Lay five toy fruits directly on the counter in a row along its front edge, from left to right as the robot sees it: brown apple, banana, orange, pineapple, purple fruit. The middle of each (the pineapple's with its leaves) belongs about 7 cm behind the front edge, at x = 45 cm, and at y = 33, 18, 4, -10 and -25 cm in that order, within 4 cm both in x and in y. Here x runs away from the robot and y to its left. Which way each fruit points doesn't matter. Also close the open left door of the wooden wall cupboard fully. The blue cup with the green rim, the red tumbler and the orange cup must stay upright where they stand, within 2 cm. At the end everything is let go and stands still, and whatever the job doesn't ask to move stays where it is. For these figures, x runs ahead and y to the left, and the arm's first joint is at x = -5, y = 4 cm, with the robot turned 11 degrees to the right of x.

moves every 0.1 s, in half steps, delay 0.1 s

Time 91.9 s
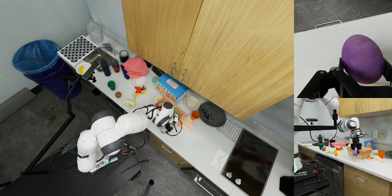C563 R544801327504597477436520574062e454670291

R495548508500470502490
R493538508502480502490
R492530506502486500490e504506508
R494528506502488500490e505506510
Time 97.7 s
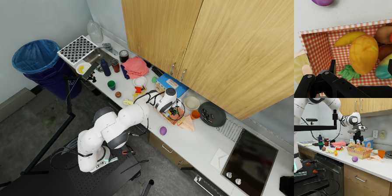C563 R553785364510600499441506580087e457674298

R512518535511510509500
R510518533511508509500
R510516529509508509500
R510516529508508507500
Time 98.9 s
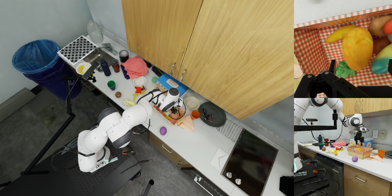C563 R555788370506600504444500583087e461678299

R494498494
R494498496
R494498496
R494498496
R496498494
R496498494
R496526498500502500500
R498552502500506500500
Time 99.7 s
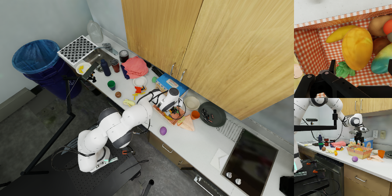C563 R554788370505600504444500583087e461679299

R502572504
R510578507
R517576509
R520558507500500494500
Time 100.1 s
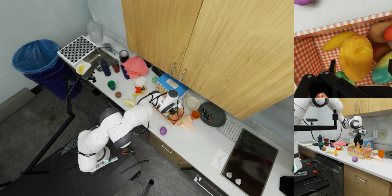C563 R552795370503600504446498584087e463680299

R522548505499500492500
R522540505497500492500
R520536505497500492500
R520536505495498490500
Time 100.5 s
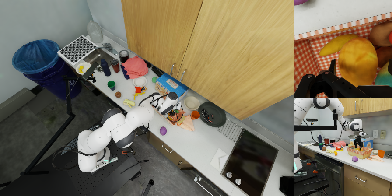C563 R552801370502600505447497585087e465683300

R520534505495498490500
R520536505497498490500
R520534505497500492500
R520534503497500492500
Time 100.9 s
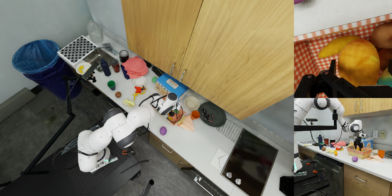C563 R552804370502600505447497585087e466684300

R520528503496498492500
R520522503495498490500
R520518505495498490500
R520514505497498490500
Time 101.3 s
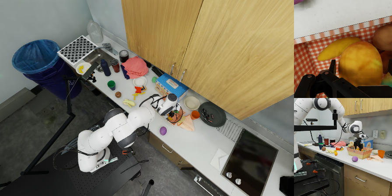C563 R552806370502600505447497585087e467685300

R520514505497498492500
R520514503497498492500
R516514503498500494500
R512512505
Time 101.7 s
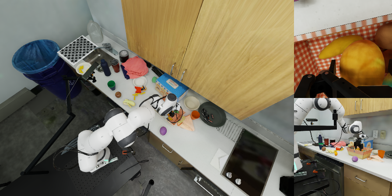C563 R553807370504600504447499585087e467685301

R508506505
R508500503
R508496501
R506496500
